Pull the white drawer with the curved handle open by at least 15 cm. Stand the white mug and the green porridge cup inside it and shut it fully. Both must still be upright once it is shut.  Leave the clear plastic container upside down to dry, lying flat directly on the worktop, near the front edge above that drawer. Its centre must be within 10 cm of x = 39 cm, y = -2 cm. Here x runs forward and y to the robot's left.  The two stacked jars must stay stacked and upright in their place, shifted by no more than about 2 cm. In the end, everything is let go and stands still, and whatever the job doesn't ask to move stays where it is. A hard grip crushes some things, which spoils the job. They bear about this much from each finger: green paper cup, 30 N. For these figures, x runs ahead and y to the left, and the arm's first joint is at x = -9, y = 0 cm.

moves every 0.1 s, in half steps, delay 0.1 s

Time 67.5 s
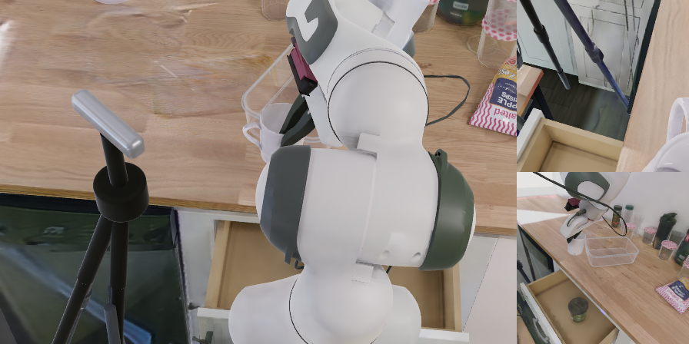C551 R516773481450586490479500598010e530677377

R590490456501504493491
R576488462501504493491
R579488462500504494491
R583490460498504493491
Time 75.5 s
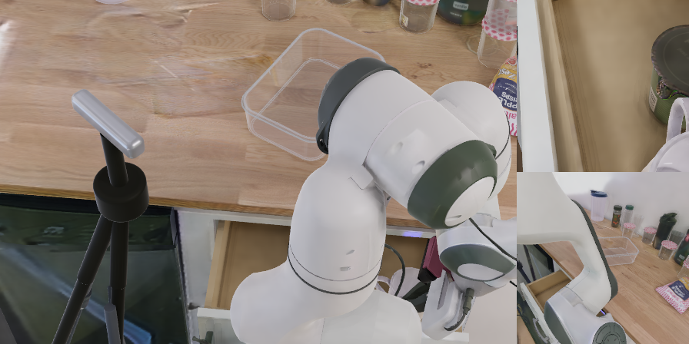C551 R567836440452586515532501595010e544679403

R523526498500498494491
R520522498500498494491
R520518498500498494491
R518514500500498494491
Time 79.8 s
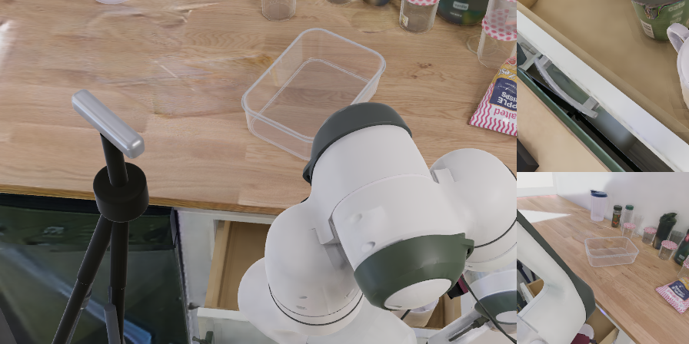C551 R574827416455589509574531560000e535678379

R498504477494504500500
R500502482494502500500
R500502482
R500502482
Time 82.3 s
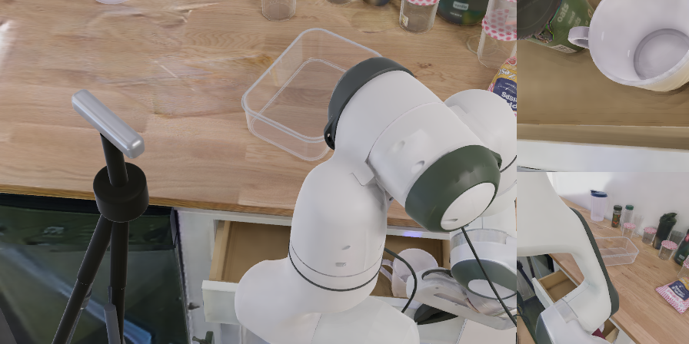C551 R573836436455587519588547492000e545680402

R525494597529520490500
R529492605534518487500
R529492614537516487500
R529492605534514487500
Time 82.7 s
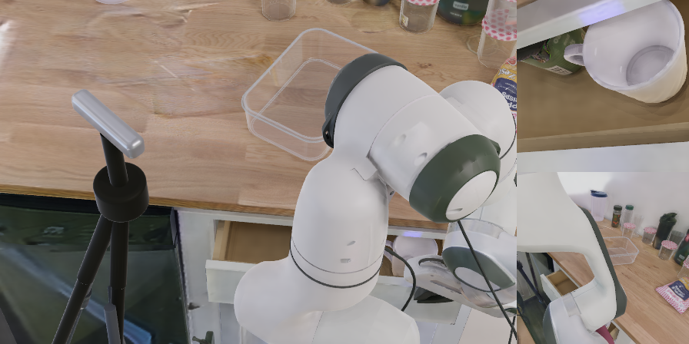C551 R574836448461585536588546489000e545680405

R529492603532512487500
R527492596526508488500
R525494589523508491500
R521494581519504493500
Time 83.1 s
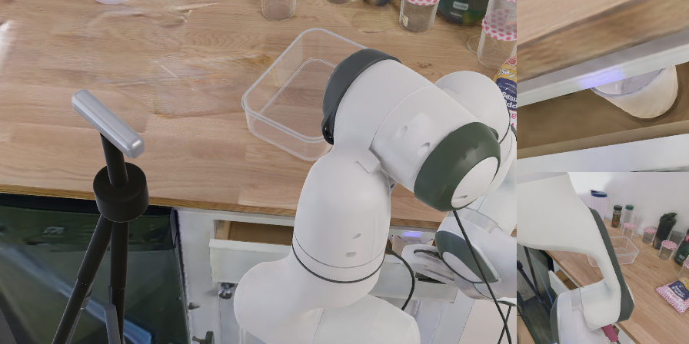C551 R576836459467581548589543488000e545681409

R520494572515502494500
R517494564511500496500
R516494553508500496500
R514494548508500496500
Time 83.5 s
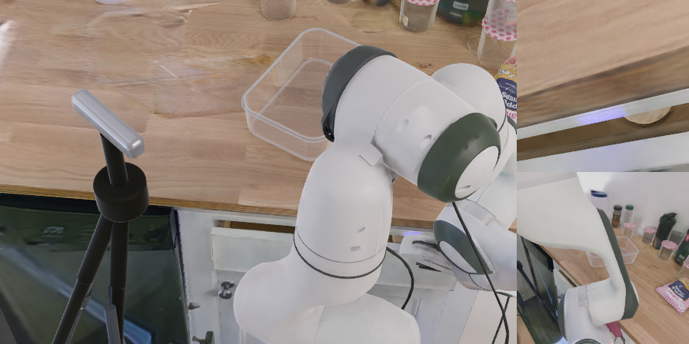C551 R577835464468580551590542489000e546682412

R514494548508500496500
R513494550507500498500
R514494551507500498500
R513494550507500498500
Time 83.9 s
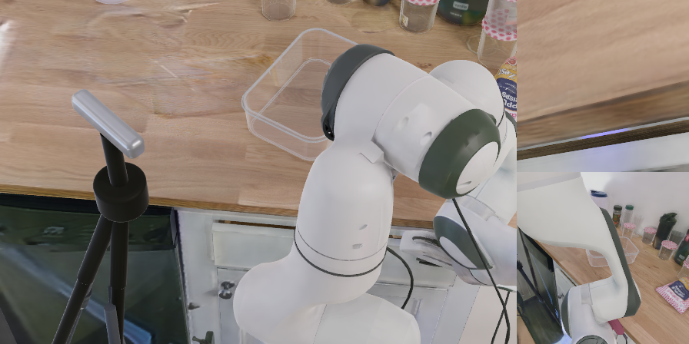C551 R577835466469580551590542489000e546682413

R512494547507502498500
R510494540507502498500
R510494537506502500500
R508494533506502500500
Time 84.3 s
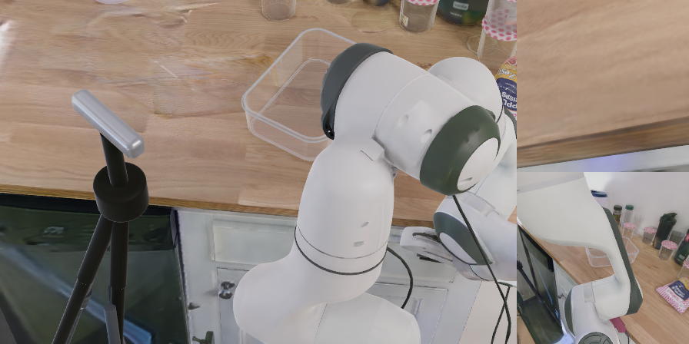C551 R578836468469580551590542490000e546683414

R510494532506502500500
R510494532506502500500
R508494531506502500500
R506494524
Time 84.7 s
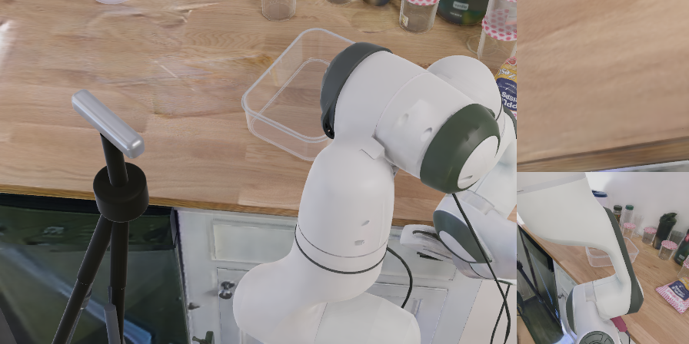C551 R578835470469580552590542489000e546683415

R507494514
R505494507
R505494507
R505494507
R510458479
R514420452
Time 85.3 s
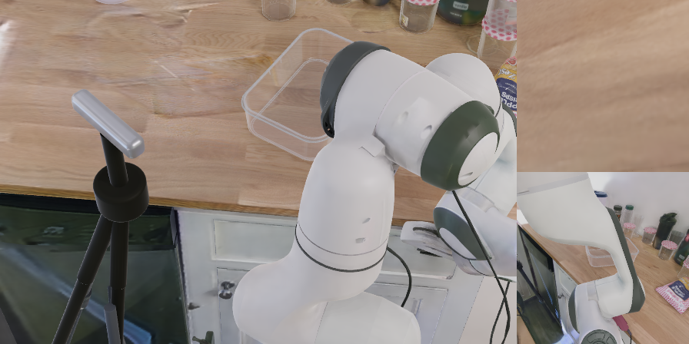C551 R578835471469580552590542489000e546683414

R511386444495494509500
R498362441490492518500
R482354450484488528500
R472358458480484533500
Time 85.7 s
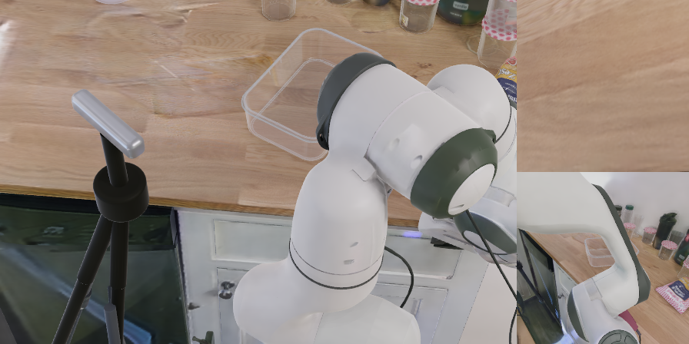C551 R582820467461580546587548491000e542679402

R467366480477486533500
R472374500477486528500
R464390524479490519500
R455402543483492511500
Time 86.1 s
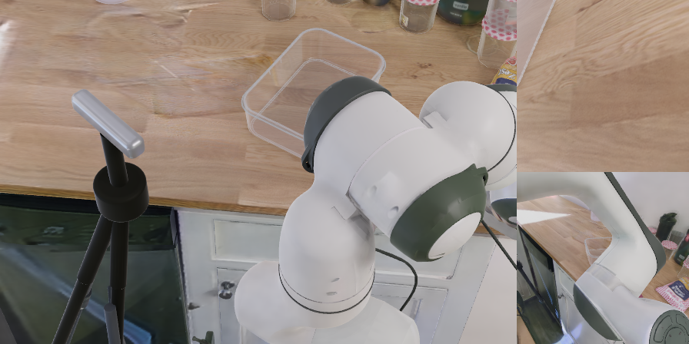C551 R579802468447576538580560493000e538677391

R449412564489494504500
R444416573493494499500
R452432572500490497514
R462444567505490497506
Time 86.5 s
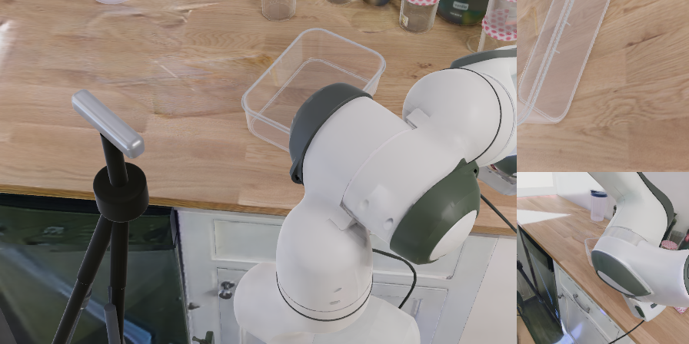C551 R571786483443575533578562495003e535677390

R473460553508492496500
R482472555515488497500
R488482563521484497505
R495492556519482496506
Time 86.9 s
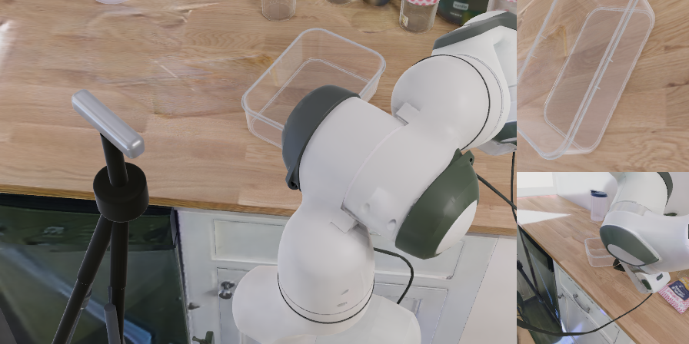C551 R566778495442572537579561504003e535677391

R500502562524478494507
R502506569526474494505
R503510558524476494500
R505510565525476492505
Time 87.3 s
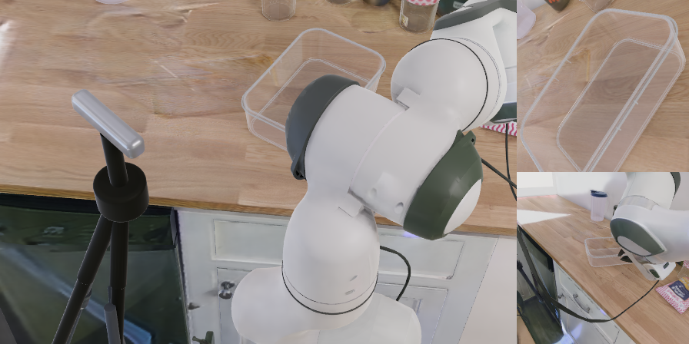C551 R565775506439568540579558520010e537677397

R506508570529474490505
R505508559525476492500
R505506565528474492505
R506506570531474492505
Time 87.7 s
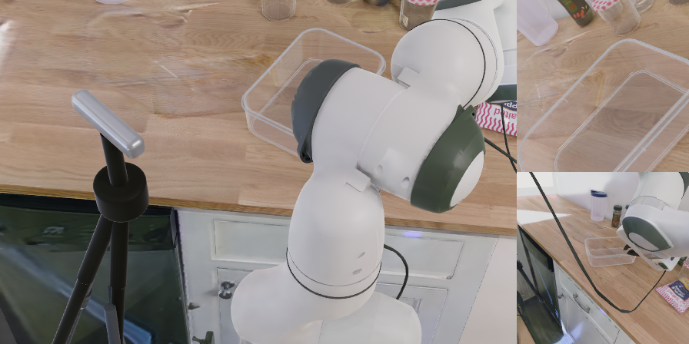C551 R564773516437565543578553534015e539679405

R507508560525476492500
R507510566528476492505
R507508572529474490505
R508510562525478492500
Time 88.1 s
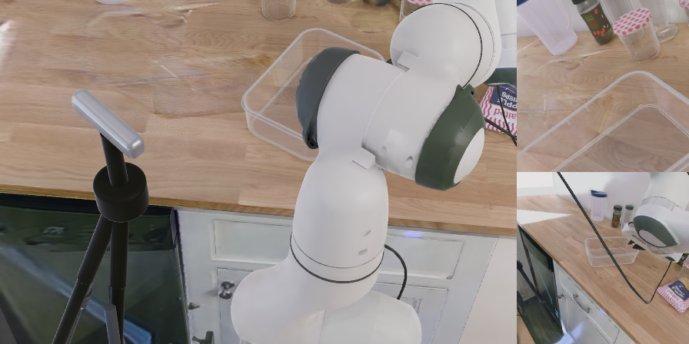C551 R563771529433559546574543552022e541682415

R510510566528476492513
R510508572531474492513
R514510561526478494507
R514510567528476492500
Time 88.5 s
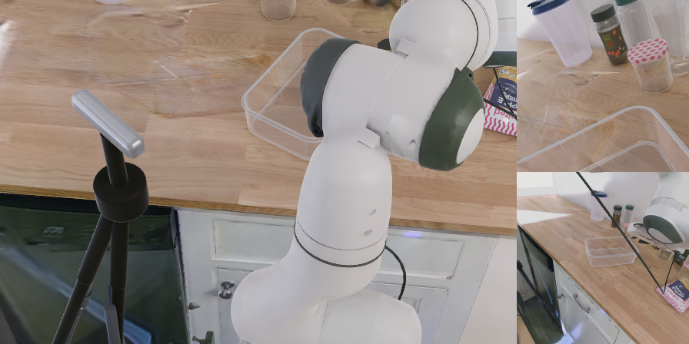C551 R561769541430554547568532566035e543686423

R516510571531476492500
R518510560526478494500
R517520561526478494500
R518530557524480494500
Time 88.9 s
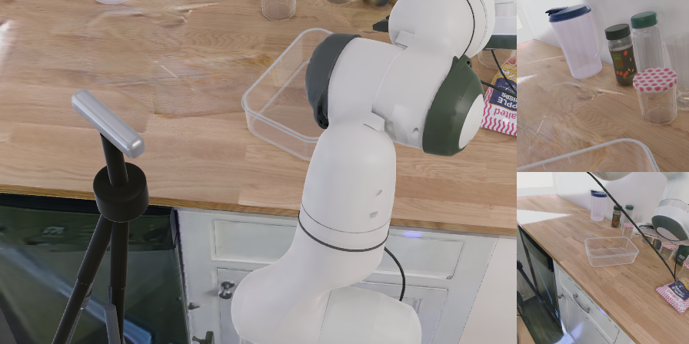C551 R560767552426549546561520577035e545691432

R518532547521484494500
R517544530512490495500
R515550513507494498500
R514550502
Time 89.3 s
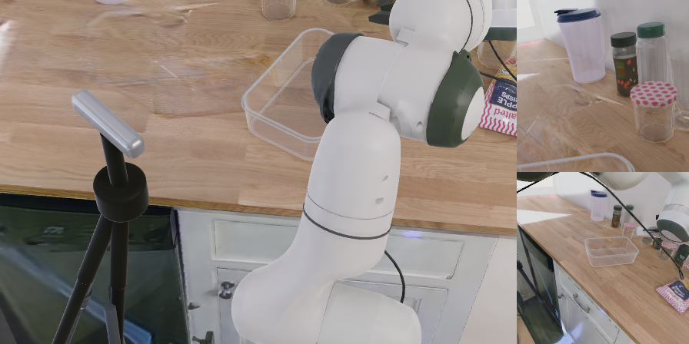C551 R558771560424547545556513582035e547696438

R515546494
R516540493
R518536491
R518534491
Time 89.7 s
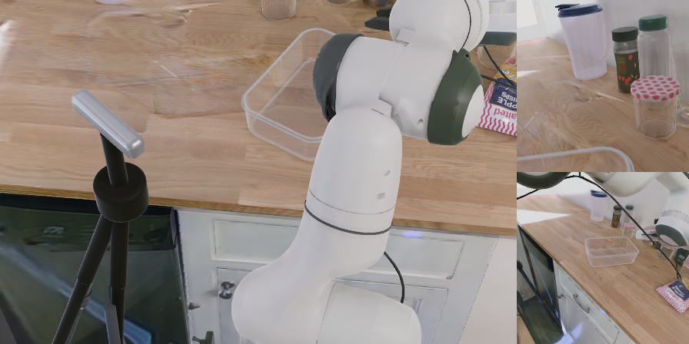C551 R557775561423546544555513582035e547698441

R518534491503500497500
R519536493
R521532491
R523528491
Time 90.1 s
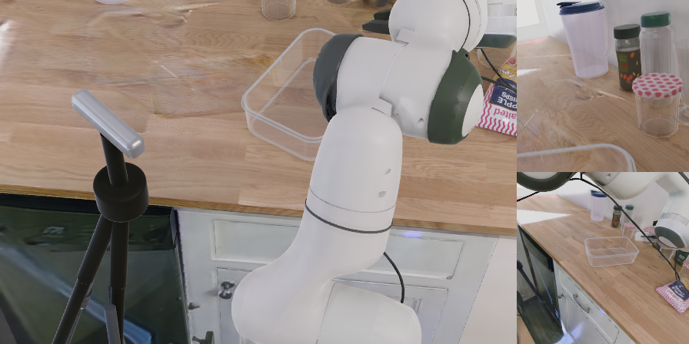C551 R556777562423546544554512583035e548699442

R523524491
R525520489
R523520488
R523520488
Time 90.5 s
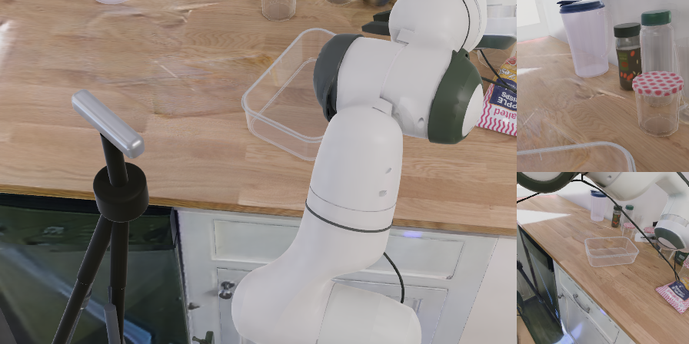C551 R556778562423546544554512583035e548699442

R520518488
R513516490
R504512493
R498506493
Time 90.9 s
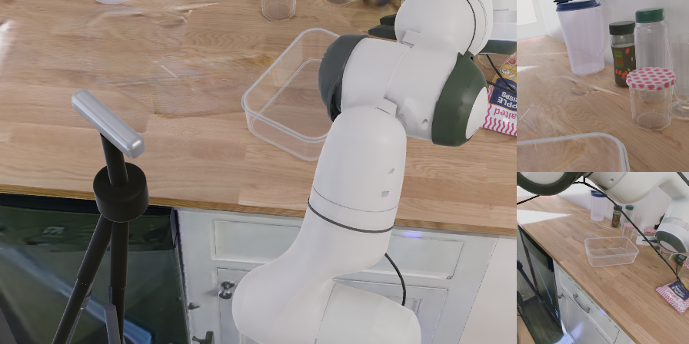C551 R560780561423546545555511583035e549700442

R495502493
R495500493
R498498493
R500496494
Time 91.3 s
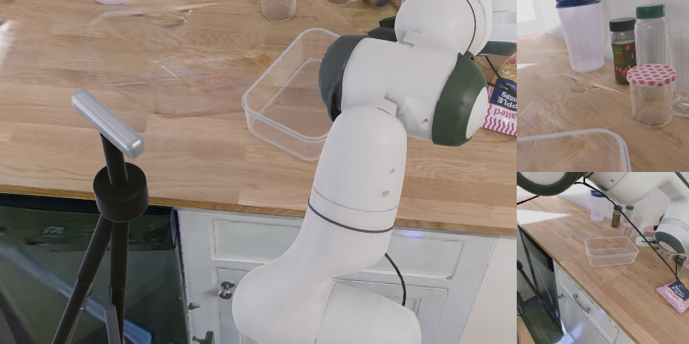C551 R559781561424546545555511583035e549700442

R498496496
R498494496
R498494496
R500496497
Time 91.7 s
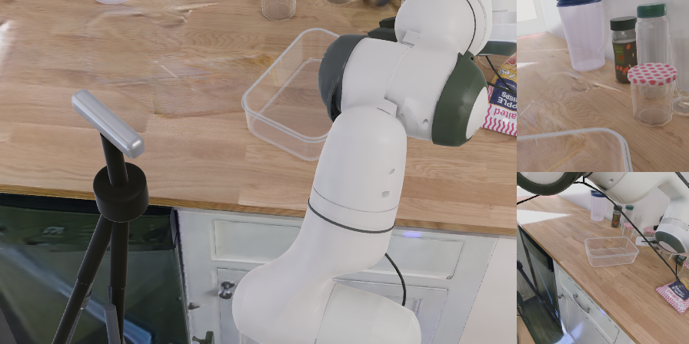C551 R559780560424546545555511583035e549700442

hold
hold
hold
hold
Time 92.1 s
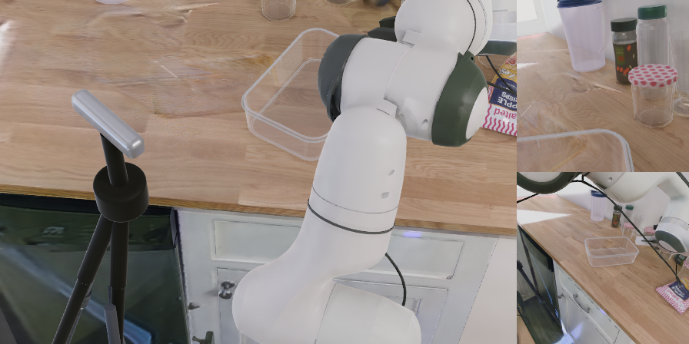C551 R559780560424547545555511583035e549699442

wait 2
R480522512500498500500
R463540522500496500500
R463540522
R461548527500494500500
R468550528
R477544528
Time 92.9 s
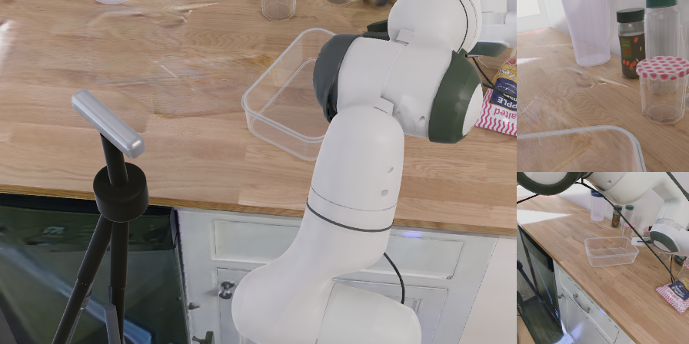C551 R553785561423548543554512584035e548700443

R482540527
R488534527
R491530526
R494522526506500502500
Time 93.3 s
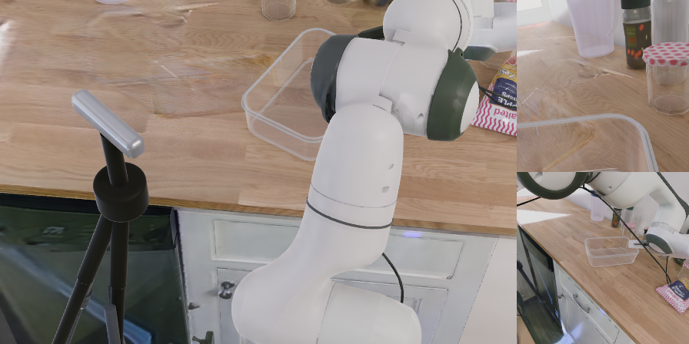C551 R550791562423549541553512584035e547702445

R495520527506500502500
R494518529505500504500
R494518529506502505500
R494520532506502505500
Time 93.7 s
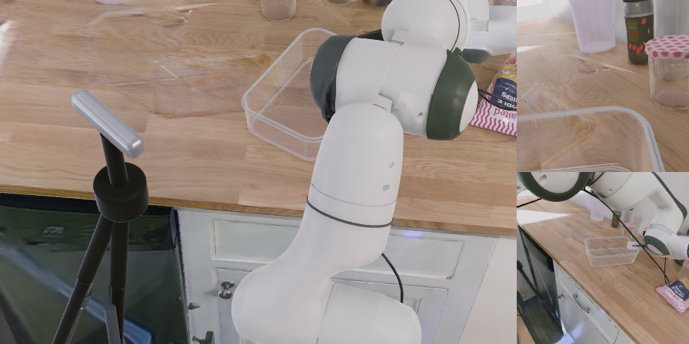C551 R549793563423549541552512584035e547703446

R497518529506502502500
R498514527506500502500
R501508527506500502500
R502504525505502504500
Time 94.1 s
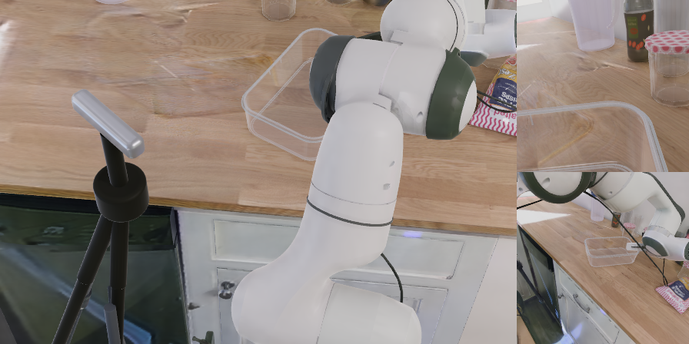C551 R548795563423549541552512584035e547704447

R502504525505502504465
R502504525505502504465
R502504523505500504479
R501504514
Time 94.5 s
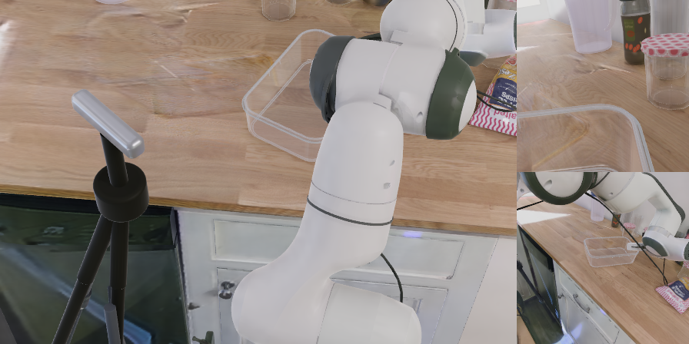C551 R548795565423548542553511584003e547705448

R502504507
R502504501
R501506498
R501506496
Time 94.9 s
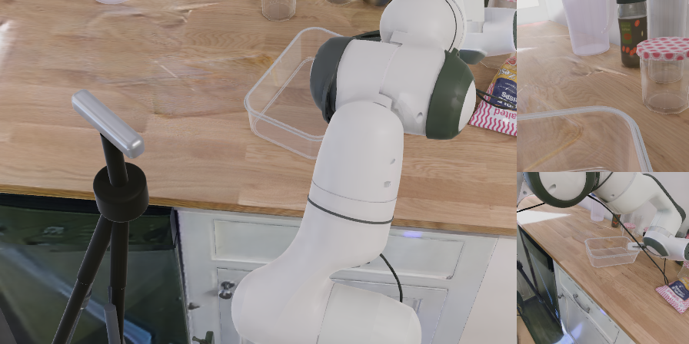C551 R548795567423548543553510584003e547706448

R501506496
R500506494
R500506494
R500506494
R500506494
R500506494
R496466483
R490428471502498504498
R487422442504498508498
R480416412505496512498
R476424388507496516498
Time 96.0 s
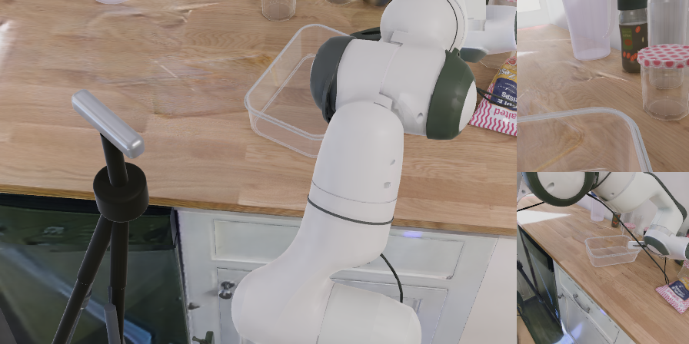C551 R548791565422546543552509585003e548703446

R474434373507496519498
R469440369509496521498
R466442367509496521498
R463442370510496522498
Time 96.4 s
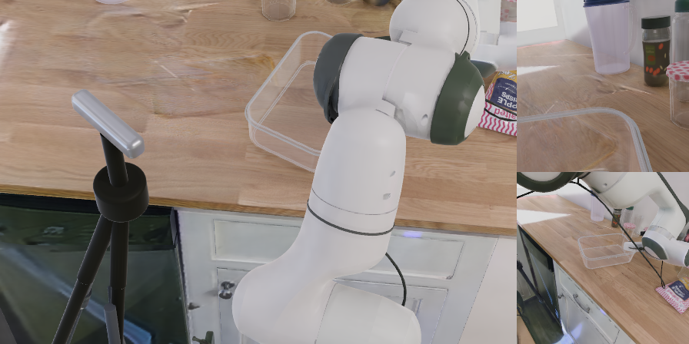C551 R546787551418538542549510587003e548697439

R463440370510496522498
R462440371510498522498
R464440372510498522498
R464438372510498522498
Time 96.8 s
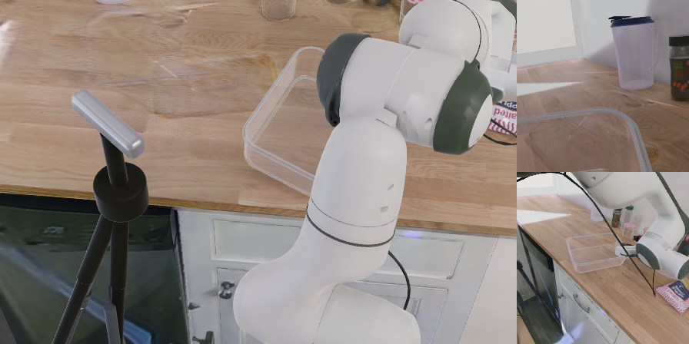C551 R544784536414529541545510589003e548692432

R464438372509498521498
R465440374509498521498
R467440372510498519498
R468442371510496519498
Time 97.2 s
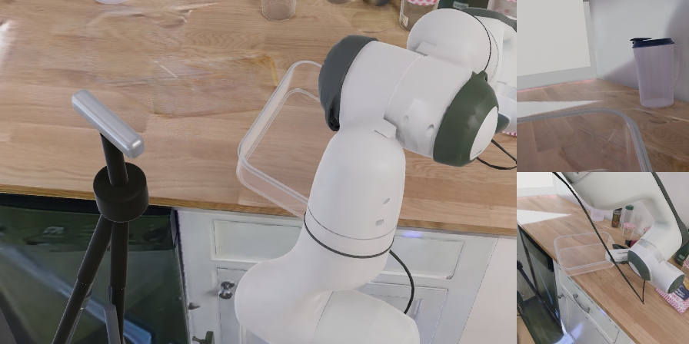C551 R541781522411519541543509590003e548688425

R471450397489500522498
R477458425468502525498
R479462451432508537498
R480464465403510546498
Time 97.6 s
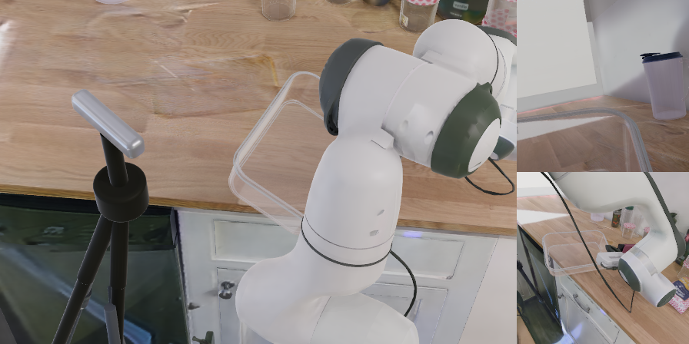C551 R540779514410514542544518588003e547686421

R483464470385512555498
R485464471379514557498
R486466473374514559498
R486468473374516559498
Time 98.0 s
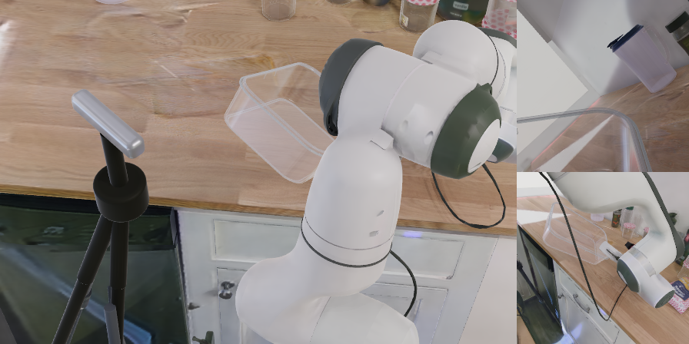C551 R539778513410513541536576555003e547685421

R486470473372516559498
R488472474372516559498
R488474474370516558498
R488474474371516556498
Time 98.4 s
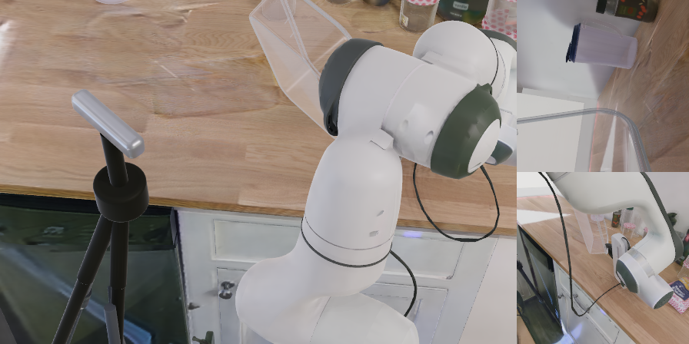C551 R539777513410511541510599495003e547685420

R489474473371514556498
R489474473373514555498
R489474473373514555498
R488474474373514555498
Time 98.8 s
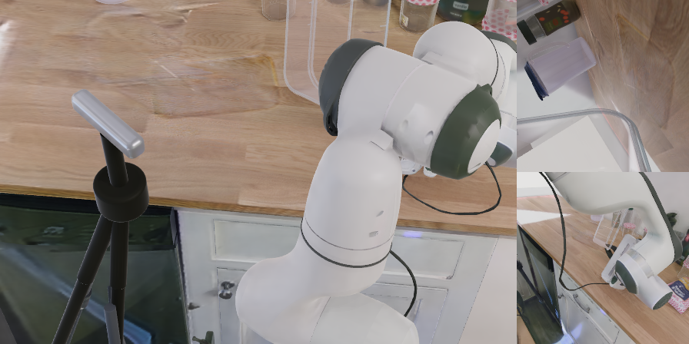C551 R539777513410511541481576438003e547685420

R488474474370514555498
R486474473370514555498
R486474473390512546498
R488474471408510538498
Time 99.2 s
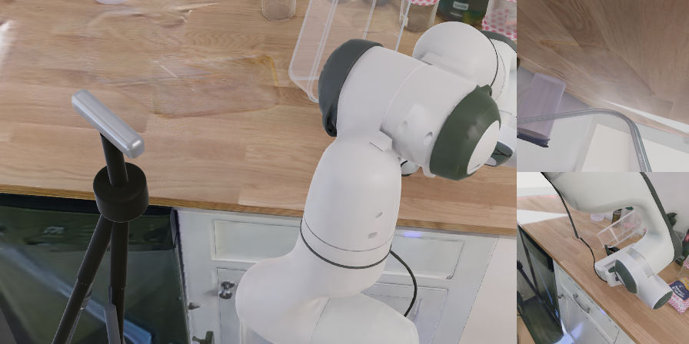C551 R539777513410511541461519410003e547685419

R480486444441506523498
R473496417466502513498
R468504395482500506498
R471498405489500504498
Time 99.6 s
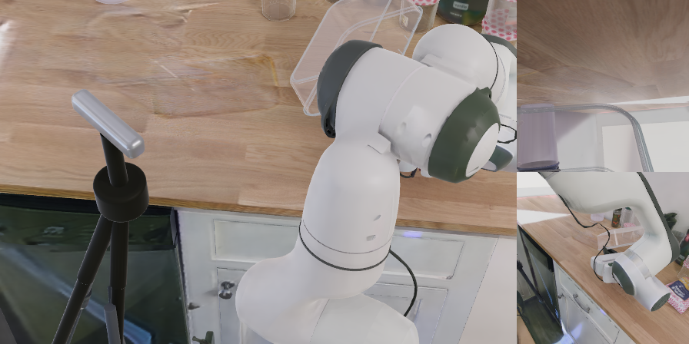C551 R538780507409512540459494409003e546684418

R470502402
R469504403
R471506405
R473514420
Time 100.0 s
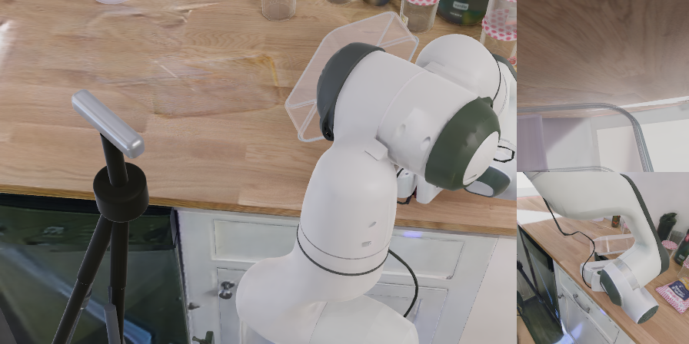C551 R535785497409511540458490410003e546683415

R478516437
R482516450
R485508461
R489508470
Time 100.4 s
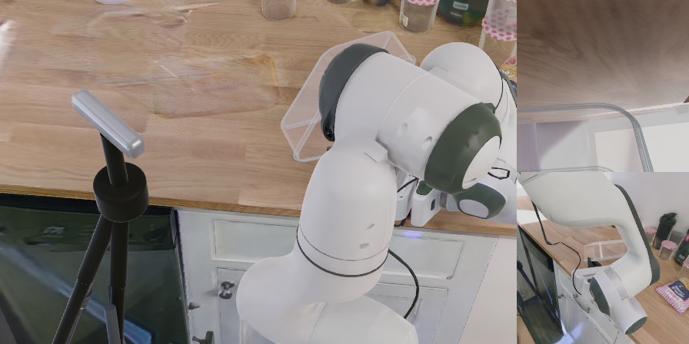C551 R533789491410512541458490410003e546683414

R491510474
R492510478
R492510478
R493510481
